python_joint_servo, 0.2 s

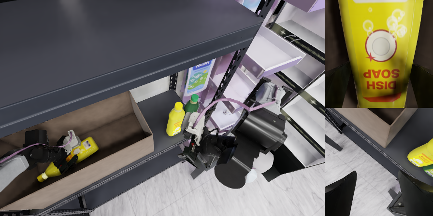R joints 112 71 91 -84 55 58, 31 -160 320, 66 55 -52, 65 -76 2, 64. L joints -14 96 58 -36 25 61, 306 277 34, 14 -47 -87, -98 -21 -4, 86. Camera -86 -22 800, 48 -26 -84, -47 -88 0
right.servo_j([1.961, 1.236, 1.589, -1.473, 0.953, 1.014])
right.gripper.move(0.064)
left.servo_j([-0.247, 1.674, 1.005, -0.620, 0.439, 1.058])
left.gripper.move(0.086)

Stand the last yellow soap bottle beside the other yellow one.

left.servo_j([-0.253, 1.675, 1.003, -0.615, 0.438, 1.042])
left.gripper.move(0.087)
